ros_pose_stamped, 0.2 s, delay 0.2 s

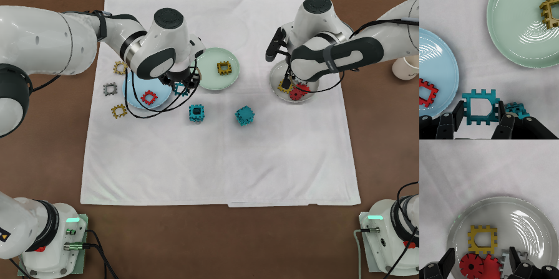R 499 -249 59, -1 0 -100, 90 -44 0, 75. L 446 134 96, 3 1 -100, -17 -99 -2, 50. Camera -86 26 1031, 34 1 -94, -1 -100 -2
right_pose: {position: {x: 0.4987, y: -0.2488, z: 0.0588}, orientation: {x: 0.849, y: 0.529, z: -0.003, w: 0.000}}
right_gripper: {position: 0.0750}
left_pose: {position: {x: 0.4458, y: 0.1339, z: 0.0960}, orientation: {x: -0.996, y: 0.084, z: -0.014, w: 0.008}}
left_gripper: {position: 0.0501}

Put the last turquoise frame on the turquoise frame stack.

right_pose: {position: {x: 0.4988, y: -0.2488, z: 0.0588}, orientation: {x: 0.849, y: 0.529, z: -0.003, w: 0.000}}
right_gripper: {position: 0.0747}
left_pose: {position: {x: 0.3683, y: 0.0837, z: 0.1012}, orientation: {x: -1.000, y: -0.016, z: 0.002, w: 0.003}}
left_gripper: {position: 0.0296}
